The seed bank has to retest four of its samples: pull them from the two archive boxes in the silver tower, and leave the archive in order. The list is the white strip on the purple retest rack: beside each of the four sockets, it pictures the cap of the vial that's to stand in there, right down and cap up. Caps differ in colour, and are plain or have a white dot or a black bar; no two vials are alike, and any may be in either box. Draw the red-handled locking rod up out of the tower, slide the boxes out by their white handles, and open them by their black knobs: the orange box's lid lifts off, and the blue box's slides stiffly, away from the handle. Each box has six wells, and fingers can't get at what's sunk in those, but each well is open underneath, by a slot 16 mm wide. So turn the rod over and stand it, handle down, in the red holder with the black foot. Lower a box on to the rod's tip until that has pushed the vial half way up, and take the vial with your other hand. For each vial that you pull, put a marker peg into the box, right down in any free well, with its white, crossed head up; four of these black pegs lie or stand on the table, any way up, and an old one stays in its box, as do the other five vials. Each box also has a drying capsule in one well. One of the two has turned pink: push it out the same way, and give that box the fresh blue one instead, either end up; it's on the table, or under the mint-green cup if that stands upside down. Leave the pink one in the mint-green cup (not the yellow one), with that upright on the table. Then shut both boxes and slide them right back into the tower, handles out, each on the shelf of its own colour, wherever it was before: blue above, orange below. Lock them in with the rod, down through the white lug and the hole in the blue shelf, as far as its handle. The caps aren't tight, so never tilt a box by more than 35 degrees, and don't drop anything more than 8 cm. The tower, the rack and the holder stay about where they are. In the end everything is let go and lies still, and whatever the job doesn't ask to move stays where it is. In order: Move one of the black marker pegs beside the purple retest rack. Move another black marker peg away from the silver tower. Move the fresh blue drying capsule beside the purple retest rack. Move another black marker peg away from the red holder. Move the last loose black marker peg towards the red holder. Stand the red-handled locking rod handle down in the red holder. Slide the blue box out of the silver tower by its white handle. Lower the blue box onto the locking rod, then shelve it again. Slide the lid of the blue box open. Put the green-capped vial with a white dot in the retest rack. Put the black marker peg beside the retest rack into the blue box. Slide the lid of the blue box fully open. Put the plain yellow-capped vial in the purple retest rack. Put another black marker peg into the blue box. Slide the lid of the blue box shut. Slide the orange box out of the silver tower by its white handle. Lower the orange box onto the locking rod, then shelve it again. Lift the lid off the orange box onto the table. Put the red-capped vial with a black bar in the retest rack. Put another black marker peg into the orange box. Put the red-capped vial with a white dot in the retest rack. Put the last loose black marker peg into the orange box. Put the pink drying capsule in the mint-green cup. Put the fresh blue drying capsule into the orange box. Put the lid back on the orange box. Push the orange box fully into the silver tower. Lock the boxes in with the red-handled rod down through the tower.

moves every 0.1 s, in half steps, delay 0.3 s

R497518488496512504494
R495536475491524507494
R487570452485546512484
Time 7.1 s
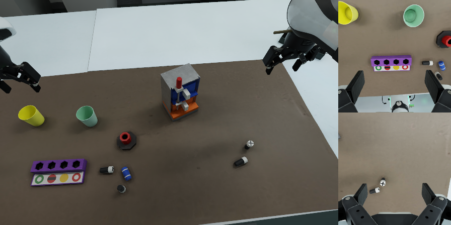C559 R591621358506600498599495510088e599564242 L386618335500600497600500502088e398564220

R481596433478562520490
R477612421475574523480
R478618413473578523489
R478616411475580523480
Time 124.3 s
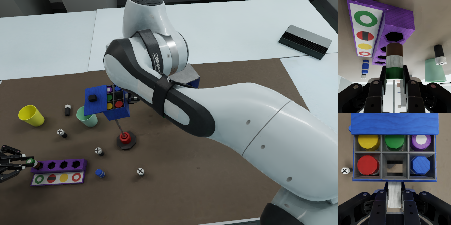C559 R463638342473596494481501598019e559582255 L367679299567569526465499594026e385563208

hold
L498504498
L498508498
L498512498
L498516498
L498514500
L498512502
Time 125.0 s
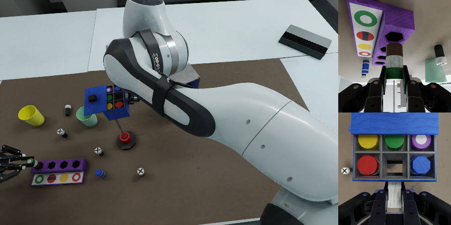C559 R463638342473596494481501598019e559582255 L367679299567569526465499594026e386563208

L498510502
L496510504
L496510504
L496508504
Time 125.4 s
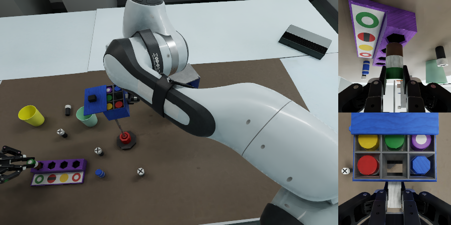C559 R463638342473596494481501598019e559582255 L367680299567569526465499594026e386563208

L496508502
L496508502
L496506502
L496502502
L496498504
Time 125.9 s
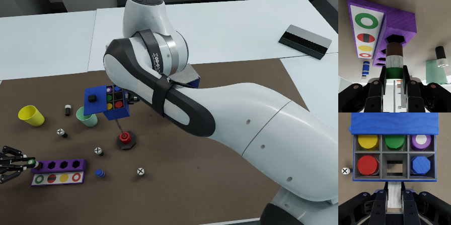C559 R463638341473596494481501598019e559582255 L367681299567569526465499594026e386563208

L496496504
L498496504
hold
hold
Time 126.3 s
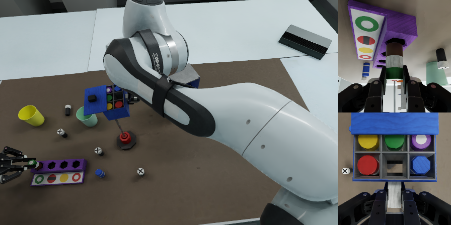C559 R463638341473596494481501598019e559582255 L366682299567570526465499594026e386563209

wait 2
L500502500
L500504500
L500506500
L500506498
L500506498
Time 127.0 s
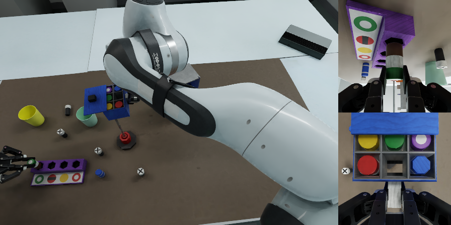C559 R463638341473596494481501598019e559582255 L366682299567570526465499594026e386564210

L500506498
L500508498
L498508498
L498510498
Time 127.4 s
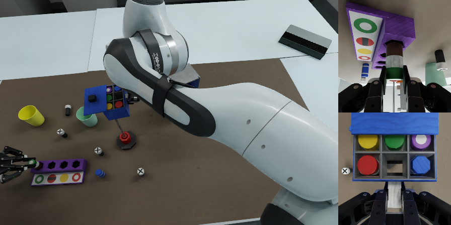C559 R463638341473596494481501598019e559582255 L366683299567570526465500594026e386564211

L498510496
L498510498
L498510498
L498514500
